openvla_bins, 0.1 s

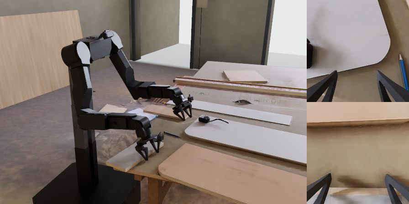R -8 270 1632, 29 95 15, -58 29 -76, 92. L 205 94 1930, 44 89 -10, -67 25 -70, 64. Camera 829, 0 -94 -34

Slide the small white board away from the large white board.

126 128 128 128 129 128 234 119 130 123 128 125 125 126
